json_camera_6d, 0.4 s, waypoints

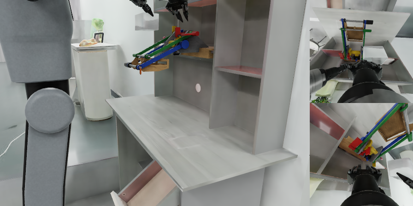R 131 -365 1024, 43 38 82, -90 5 44, 21. L -15 -394 1043, 63 62 47, -44 -22 87, 3. Camera 410, 0 -96 -28
{"right": {"position": [0.131, -0.365, 1.024], "rotation": [-0.131, 0.924, -0.359, -0.895, 0.045, 0.443], "gripper": 0.021}, "left": {"position": [-0.015, -0.394, 1.043], "rotation": [-0.642, 0.754, -0.138, -0.440, -0.215, 0.872], "gripper": 0.003}}

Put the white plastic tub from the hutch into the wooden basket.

{"right": {"position": [0.131, -0.365, 1.024], "rotation": [-0.131, 0.924, -0.359, -0.896, 0.045, 0.442], "gripper": 0.021}, "left": {"position": [-0.015, -0.348, 0.943], "rotation": [-0.652, 0.749, -0.121, -0.403, -0.207, 0.892], "gripper": 0.000}}
